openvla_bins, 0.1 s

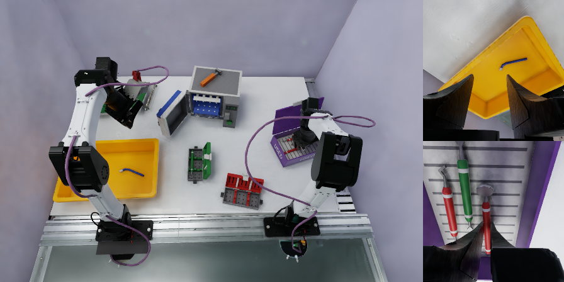R 371 26 1042, 30 37 88, 34 82 -46, 9. L -313 -73 900, 17 26 95, 78 55 -29, 50. Camera 956, 1 -49 -87

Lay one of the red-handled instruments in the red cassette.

128 123 119 136 128 127 0 128 128 128 128 128 128 155
